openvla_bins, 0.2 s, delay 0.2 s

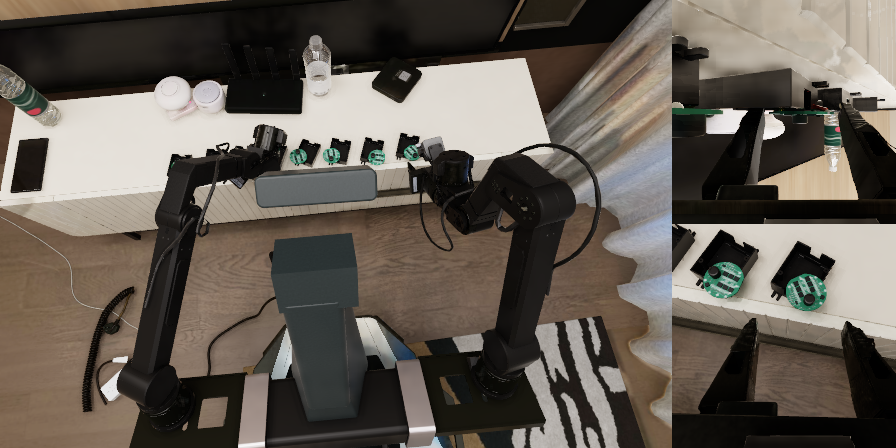R 206 -144 908, -21 -57 80, 96 -26 7, 54. L -268 -158 992, -61 -20 77, -56 79 -24, 54. Camera 1073, -1 -30 -95

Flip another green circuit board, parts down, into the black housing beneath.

128 128 128 128 128 128 143 127 128 128 128 127 129 91
